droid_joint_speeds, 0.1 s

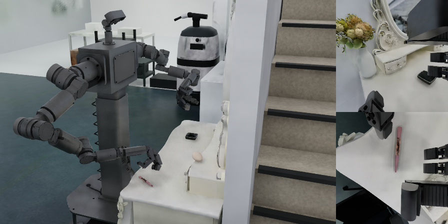R joints -115 22 -150 120 46 44 126, 325 -328 62, 21 -1 -98, -91 -36 -20, 80, tips -59 -49 147, -84 -141 146, -59 -160 143, -6 -90 64. L joints -80 -20 -91 81 -141 -101 -2, 352 428 163, 83 -4 -55, 4 -99 13, 112, tips -60 53 145, -86 178 129, -65 205 125, -11 105 32. Camera 942 -1679 892, -32 88 -34, 94 34 0

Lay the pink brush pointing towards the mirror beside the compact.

[0.18, 0.14, -0.01, -0.26, -0.11, -0.04, 0.17, 0.67, -0.005, -0.236, -0.140, 0.175, 0.320, -0.145, 0.170, 0.333, -0.133, 0.000, 0.000, 0.000, 0.00, 0.00, 0.00, 0.00, 0.00, 0.00, 0.00, 0.11, 0.000, 0.000, 0.000, 0.000, 0.000, 0.000, 0.000, 0.000, 0.000, 0.000, 0.000, 0.000]
